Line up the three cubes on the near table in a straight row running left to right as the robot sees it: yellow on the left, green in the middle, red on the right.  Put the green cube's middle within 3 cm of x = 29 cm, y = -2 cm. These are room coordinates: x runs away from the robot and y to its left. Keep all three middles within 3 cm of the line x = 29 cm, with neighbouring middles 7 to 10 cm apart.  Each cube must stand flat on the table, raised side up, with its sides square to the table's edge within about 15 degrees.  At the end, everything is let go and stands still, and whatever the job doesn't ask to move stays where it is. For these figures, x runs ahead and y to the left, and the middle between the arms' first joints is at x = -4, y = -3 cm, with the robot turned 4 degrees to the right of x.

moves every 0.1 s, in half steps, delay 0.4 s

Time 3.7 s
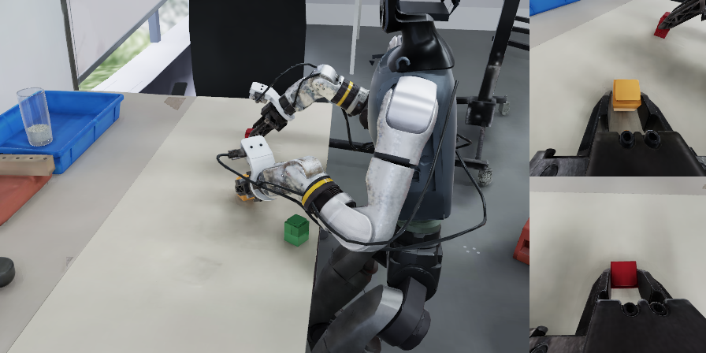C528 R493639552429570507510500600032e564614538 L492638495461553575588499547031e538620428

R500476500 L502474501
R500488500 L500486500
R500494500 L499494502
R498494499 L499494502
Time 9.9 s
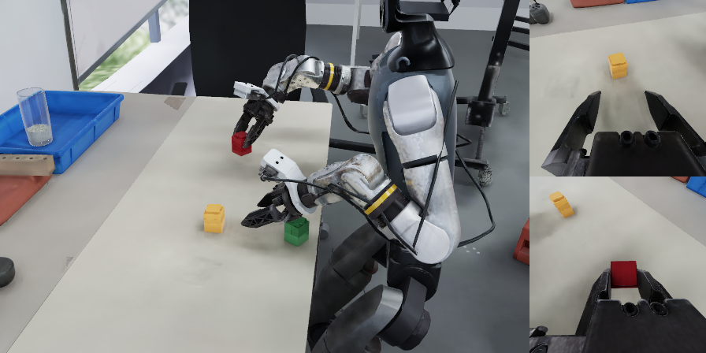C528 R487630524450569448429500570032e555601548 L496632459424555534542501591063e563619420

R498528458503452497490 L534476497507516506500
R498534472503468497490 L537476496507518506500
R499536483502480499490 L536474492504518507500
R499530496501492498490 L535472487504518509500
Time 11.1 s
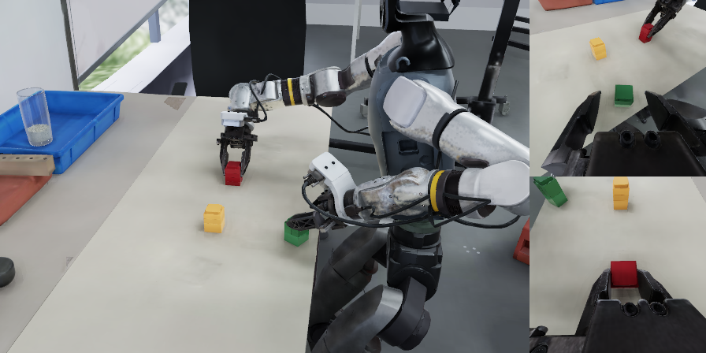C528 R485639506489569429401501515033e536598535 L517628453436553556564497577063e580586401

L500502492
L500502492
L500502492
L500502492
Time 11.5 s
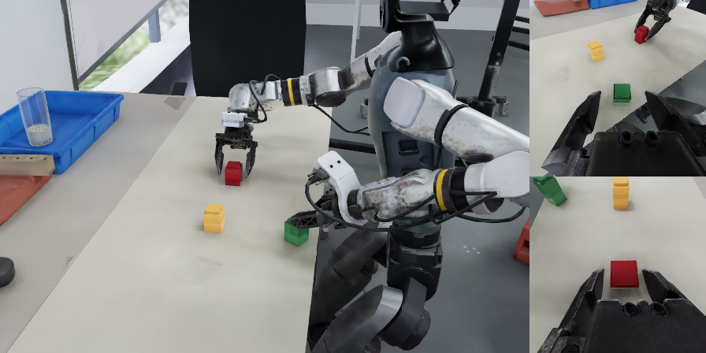C528 R485639506490570429401501515053e536598535 L518627453436551558567499574063e581583401

L502504492
L502504492
L502504492
L502504492
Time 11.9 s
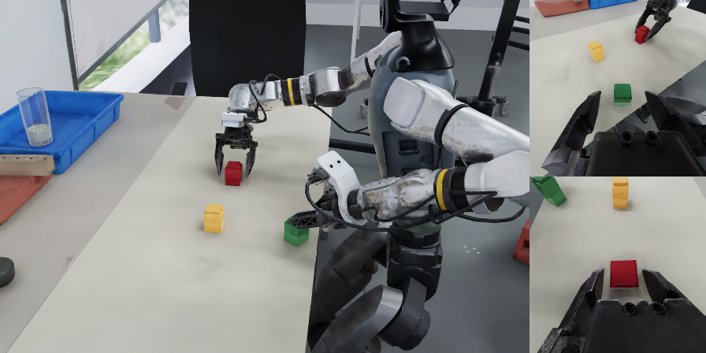C528 R485639506490570429401501516053e536598535 L518627452436551558567499574063e581583401

L502504492
L502504492
R499492504500502500500 L502504492
R500486506500506500500 L502504492
R502468513499512502511 L500500494
R501454517499516502511 L499498496
R502436530498524501506
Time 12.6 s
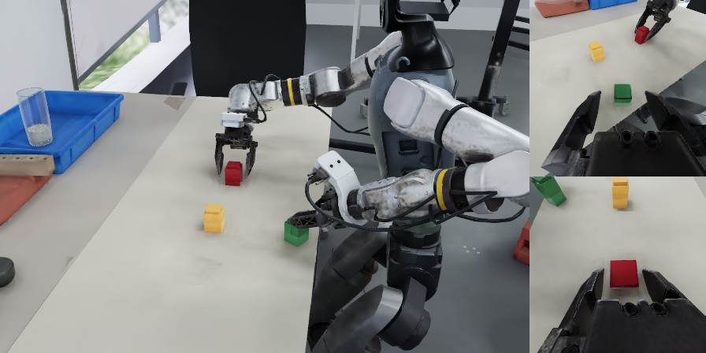C528 R485639506489570429401501516053e536598535 L518627452436551558567499574063e581583401

R503426538497530503500 L502498501e484486491
R508428552497534503500 L501498502e482484489
R510434557497532503500e543470546
R508450550497526503500e534474535
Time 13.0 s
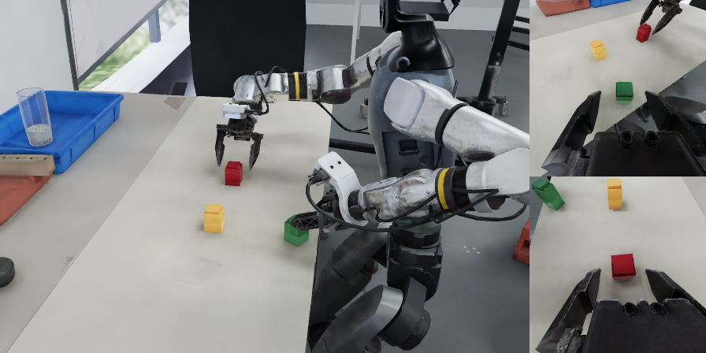C528 R486635510484571431403502525063e540598540 L518627451436552557566500575063e581582401

R506466535498520501500
R502482515498510501500
R499486510499506504500 Le491494495
R496492505 Le491494495
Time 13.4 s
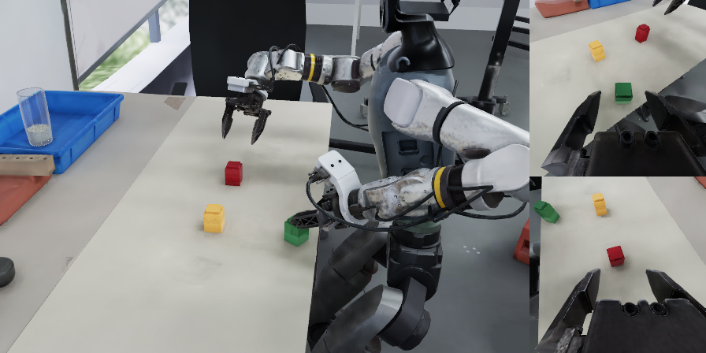C528 R488624521470571436410501544063e547594548 L519627452436552557567501574063e579580400

R496492505
R496494505
R496494505
R496494505
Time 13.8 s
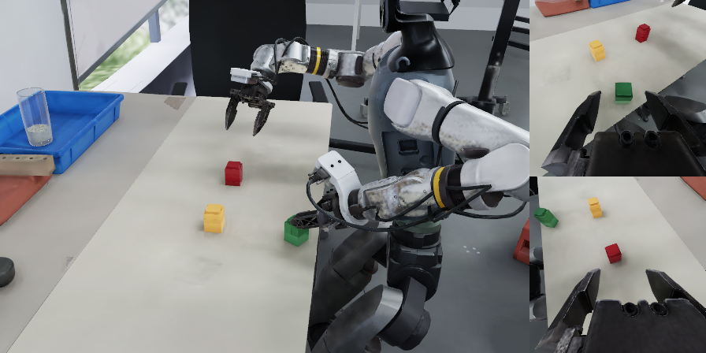C528 R489622523467571438413502549063e550593550 L519627452437552557567500574063e579580400

R497494503
R497494503
R499496504
R499496504
R499496504
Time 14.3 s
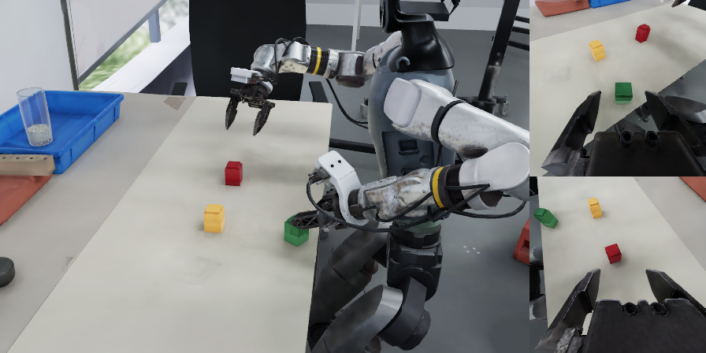C528 R489622523466570438413501549063e550593550 L519627452437552557567500574063e578580399

R499496504
R499494504
R499496504
R498496501
R498496501
R499496502
R498496501
R499496502 L491520510
R499496502 L484542518500498500500
R498496501 L483558522499498498494
R498496501 L491560518497498495494
R499496504 L497542510
R499496504 L500530506497500497492
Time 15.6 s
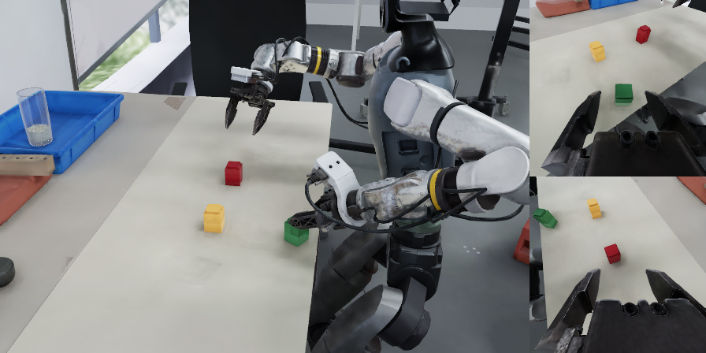C528 R488621524466570438413501549063e550593550 L517628453436550558567500575063e577582399

R498496501 L496522505498500499492
R497496503 L494514505498500501460
R497496503 L498506501498500501460e494504498
R497496503 L500500500499500502465
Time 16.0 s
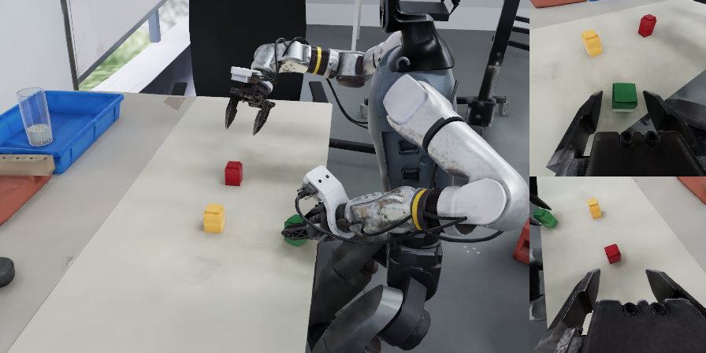C528 R488621524466570438413501549063e550593550 L515636456436552557566499575056e573592400

R498496501 L499500502499500502470
R498496501 L498500501500500500470
R498496501 L499500502500500500470
R499496502 L500486500
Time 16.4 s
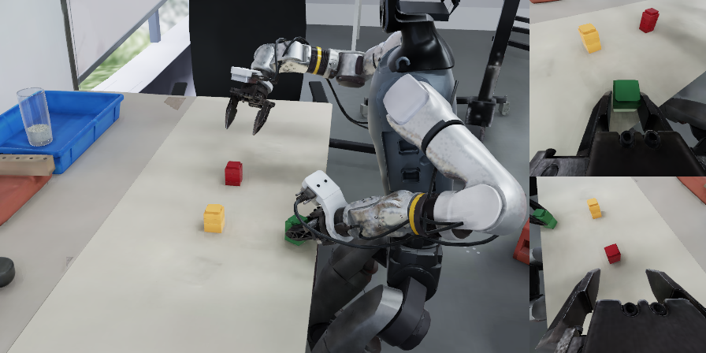C528 R488621524466570438413501549063e550593550 L514638456436552557566499575032e573594401

R499496502 L500472500
R498496501 L497460503
L494458505
L495472503
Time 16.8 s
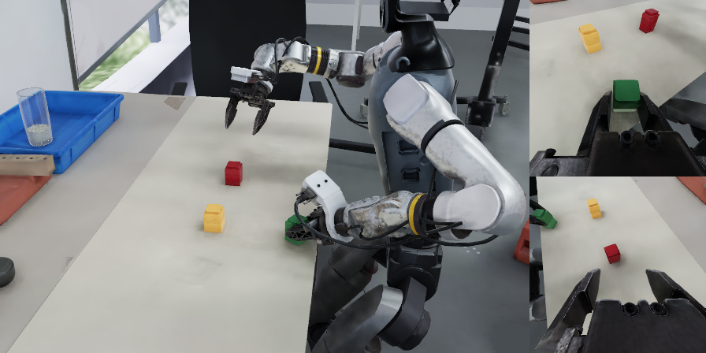C528 R488621524465570438413501549063e550593550 L515638456436552556566499575032e572593400

L495484503e489488495
L495492503e491494495
L497494503
L497494503
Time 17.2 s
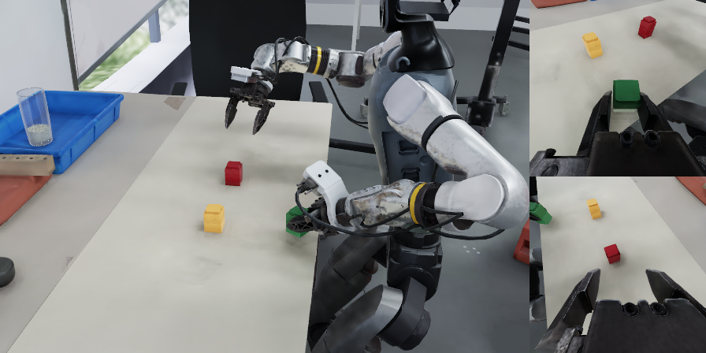C528 R488621524465570438413501549063e550593550 L515633456436553556566499575032e572590399

L497494503
L499496504
L499496504
L499496504
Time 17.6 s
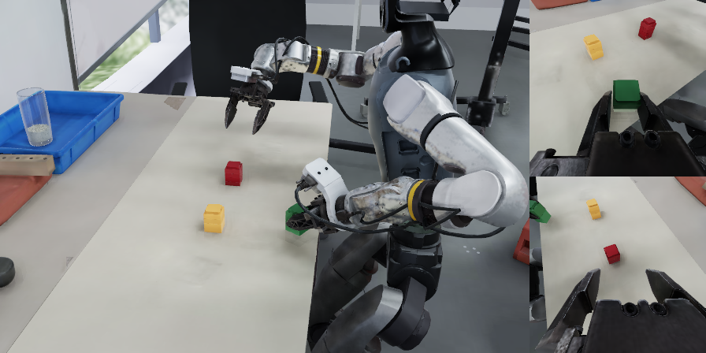C528 R488621524465570438413501550063e550593550 L514632456436553556566499575032e571588398

L497494503
L497494503
L497494503
L498496501
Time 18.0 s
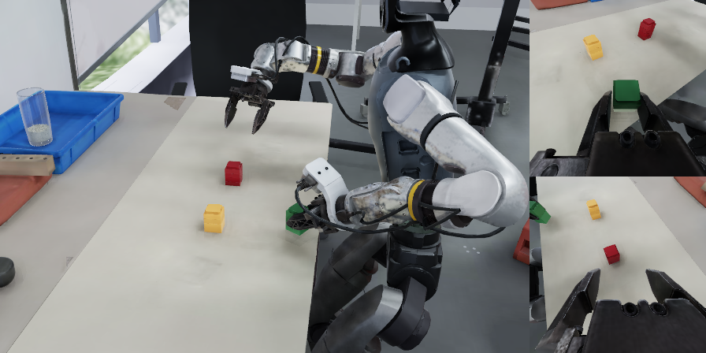C528 R488621524465570438413501550063e550593550 L515632456436553556566499575032e571589398

L498496501
L486494511499496502490
L478492519499492502490
L470494533500486500490
L464500537501480498490
L460504545499476496490
L462510545498474493490
L456510550498474493490e420586568
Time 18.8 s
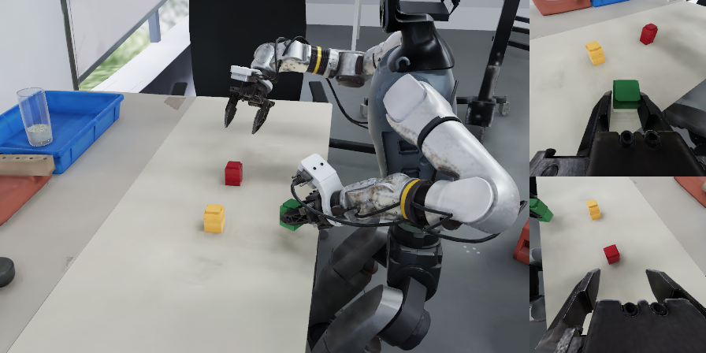C528 R488621524465570438413501550063e550593550 L511631458433551554563501577031e568593399

L451512553496474493490e417576584
L439516559494468492490
L433516566496464493490
L432522562493466494490
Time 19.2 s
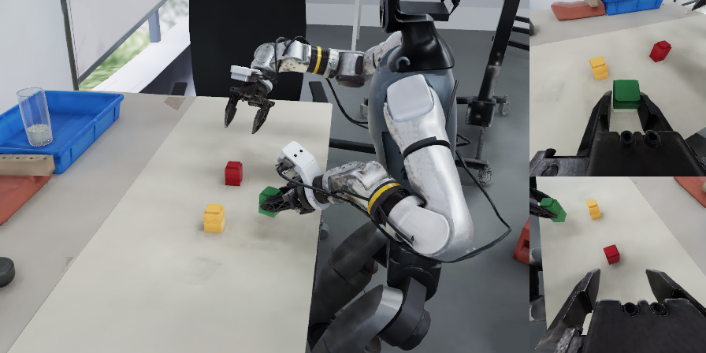C528 R488621524465570438413501550063e550593550 L501629467424549544550500587031e557608407

L436526554493468496490
L447528541494474500490
L455528533497480503490
L471524521498490506490
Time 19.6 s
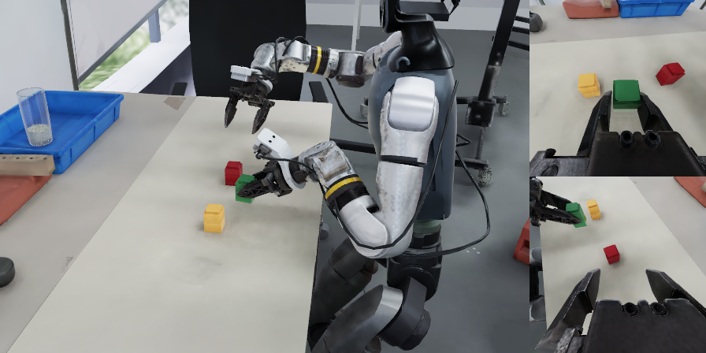C528 R488621524465570438413501550063e550593550 L489630479419551528532498595031e544620426

L484516518500496506490
L492506514500500506490
L497508512
L501506511498504501524
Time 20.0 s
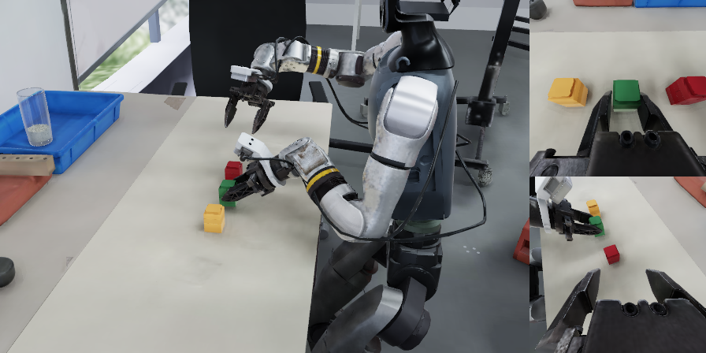C528 R488621524465570438413501550063e550593550 L481637485417555513516501599031e539622438

L504504509498504499524
L504500509498504499519
L496486513
L496486513
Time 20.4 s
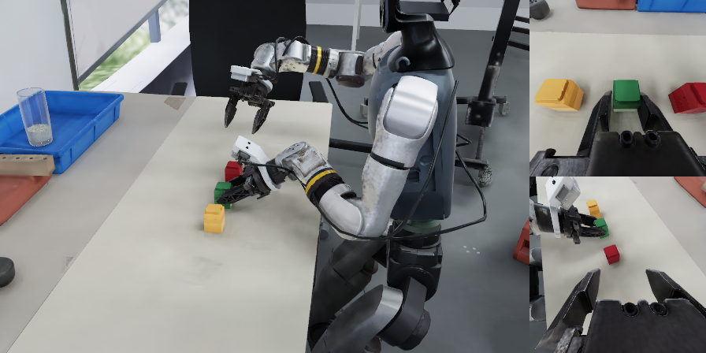C528 R488621524465570438413501550063e550593550 L479638485415552512514500599033e539622440

L496484513
L496484513
L496484513
L496484513503504505500
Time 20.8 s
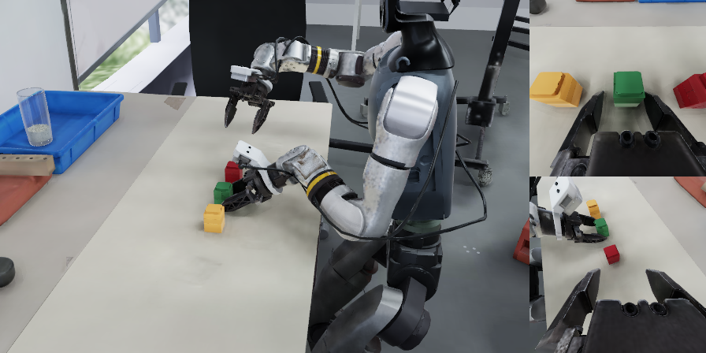C528 R488621524465570438413501550063e550593550 L480641485416554511514502599054e540622439

L496484513503504505500
L497488512
L497488510
L497488510
L498488508
L498488508
L497488510
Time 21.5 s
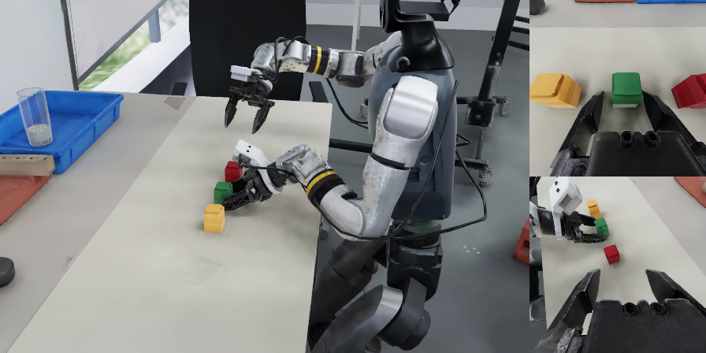C528 R488621524465570438413501550063e550593550 L480640486416553512515501599054e539622440

L498488508
L498490508
L498488508
L498490508
L498490508
L498490508
L507464506501502502510
L515438504501502502510
L530412503501502502505
L541402502
L542418500
L538442499e524504555
L523470500e523504542
L508486500
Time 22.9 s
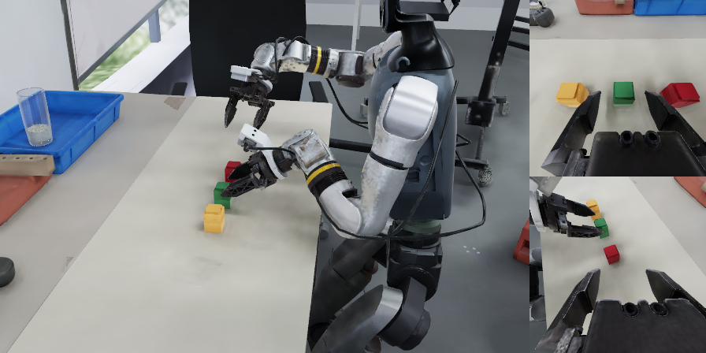C528 R488621524465570438413501550063e550593550 L483630485416552512515501599063e539622442

L497496495
hold
L499496502
L501496502
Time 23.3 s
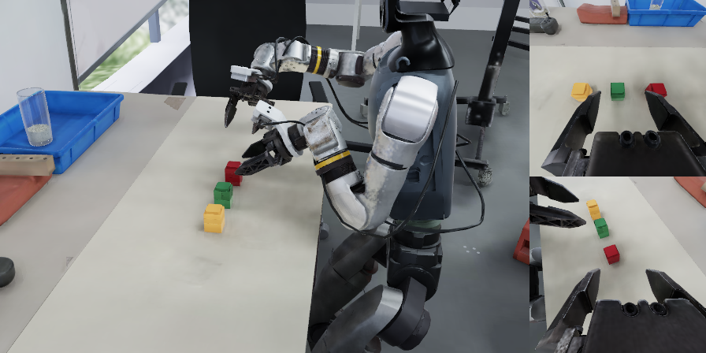C528 R488621524465570438413500550063e550593550 L489620486416552514516499599063e542623449

L501496504
L501496504
L501498504
L502498507
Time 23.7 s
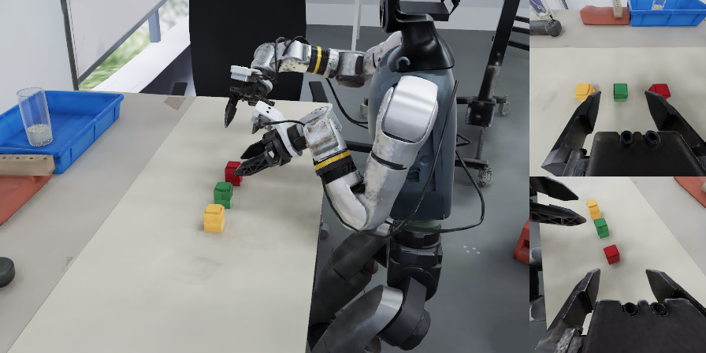C528 R488621524465570438413500550063e550593550 L489620485416552513516501599063e542623449

L502498507
L502498507
L501498504
L501498504
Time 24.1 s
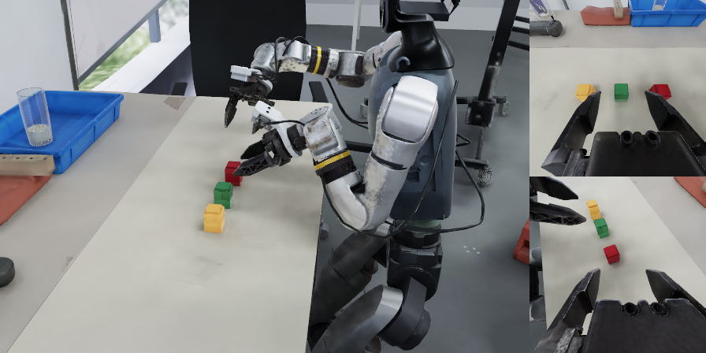C528 R488621524465570438413500550063e550593550 L489620485415552513515501599063e542623449

L501498504
L501498504
L501498504
L503498505
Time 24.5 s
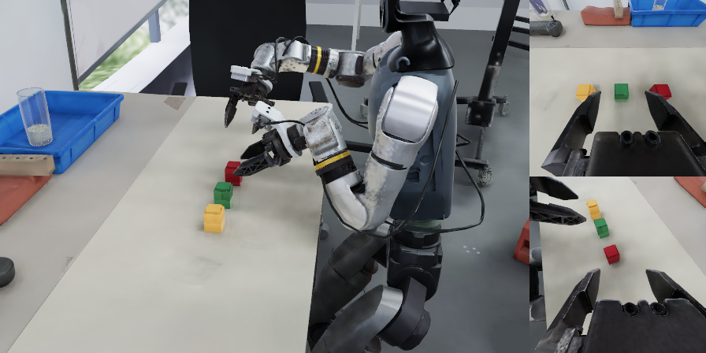C528 R488621524465570438413500550063e550593550 L489620485415552513515501599063e542623449

L502498507
L502498507
L502498507
L501498504
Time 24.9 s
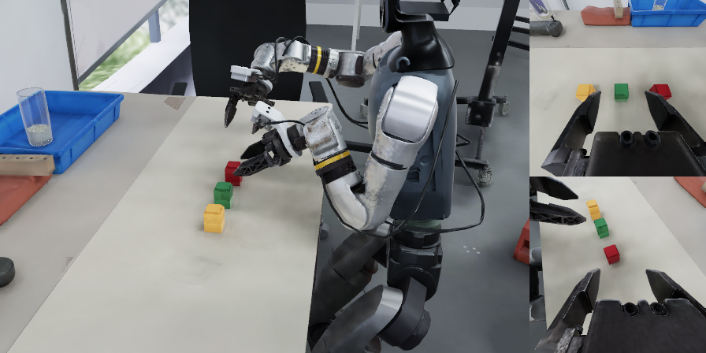C528 R488621524465570438413500550063e550593550 L489620485415552513515501599063e542623449

L501498504
done
